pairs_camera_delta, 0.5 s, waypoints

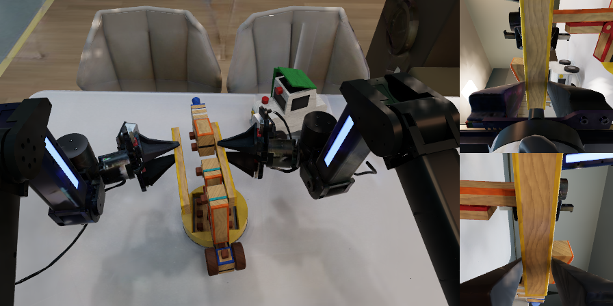R -13 -5 686, -100 -5 4, 0 -64 -76, 31. L -109 -3 684, 93 -27 23, 0 65 76, 31. Camera 702, 0 -64 -76

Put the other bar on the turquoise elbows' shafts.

R: position x=+0 y=+0 z=+0 rotation rx=+0.1 ry=+0.0 rz=+0.0 grip=-31 | L: position x=+13 y=-4 z=+2 rotation rx=+0.6 ry=-0.4 rz=-0.4 grip=-31
